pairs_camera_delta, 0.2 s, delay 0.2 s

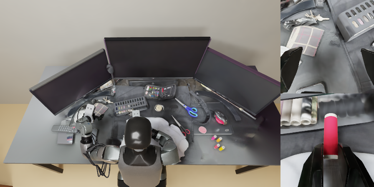R -26 165 1177, -5 -34 94, 100 -7 2, 16. L -280 128 1070, 30 -25 92, 94 26 -23, 82. Camera 1130, -1 -55 -83

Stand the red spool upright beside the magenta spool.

R: position x=+0 y=-3 z=-1 rotation rx=+0.5 ry=-0.3 rz=+0.1 grip=-16 | L: position x=+0 y=+0 z=+0 rotation rx=+0.0 ry=-0.1 rz=+0.0 grip=+1
